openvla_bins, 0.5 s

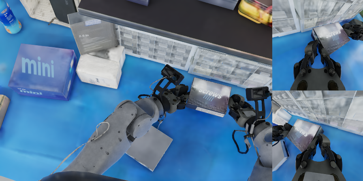R 320 31 980, -36 -61 71, 92 -9 38, 0. L 175 10 991, 75 -30 59, 64 53 -55, 0. Camera 1004, 0 -35 -94

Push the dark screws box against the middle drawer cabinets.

139 120 146 129 127 129 0 140 119 146 129 129 129 0
